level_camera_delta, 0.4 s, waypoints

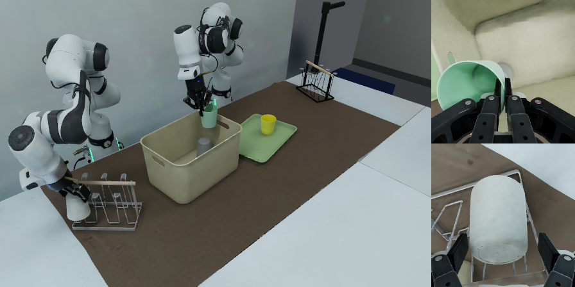R -478 789 819, 6 94 32, -95 -4 31, 81. L -58 680 1206, 19 97 -13, -85 9 -52, 7. Camera 935, 0 57 82, 100 0 0

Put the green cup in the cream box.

R501511499499499500501 L565613451501501501493
